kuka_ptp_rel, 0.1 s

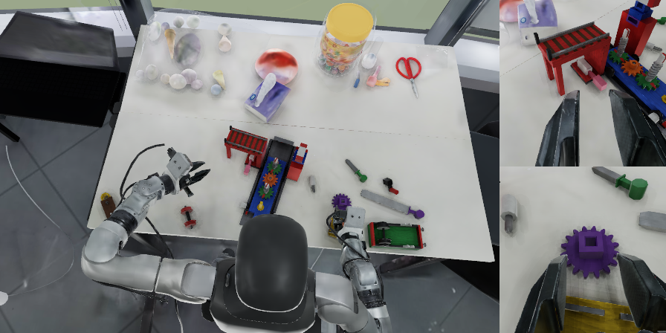R joints 18 -41 -4 -36 49 29 -17, 252 -233 34, 87 -2 -50, -2 -100 0, 38. L joints -8 104 -25 -15 -85 -12 -29, 295 176 157, 62 -68 -39, -74 -68 2, 21. Camera -41 37 993, 39 2 -92, 9 -100 2

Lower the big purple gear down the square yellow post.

R: PTP_REL {A1 -0.36, A2 0.06, A3 0.11, A4 0.29, A5 -0.04, A6 0.09, A7 -0.06}
R: GRIP(38.3)
L: GRIP(22.4)
